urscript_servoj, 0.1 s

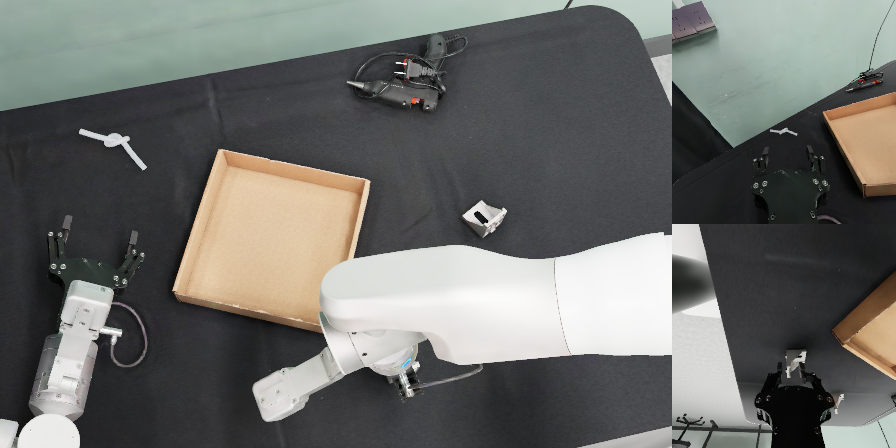R joints 91 17 -114 -95 25 66 54, 358 -74 44, 3 -17 -98, 99 16 1, 31. L joints -10 35 26 -80 -14 -7 2, 578 244 79, 95 -28 -13, -31 -89 -34, 70. Camera 173 42 976, 37 -8 -92, -21 -98 0
servoj([1.5902, 0.2924, -1.9832, -1.6548, 0.4428, 1.1518, 0.9449]) # right
rq_move(142) # right
servoj([-0.1805, 0.6186, 0.4511, -1.3960, -0.2446, -0.1294, 0.0291]) # left
rq_move(0) # left

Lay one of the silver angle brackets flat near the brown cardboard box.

servoj([1.5750, 0.2921, -1.9861, -1.6494, 0.4395, 1.1466, 0.9362]) # right
rq_move(144) # right
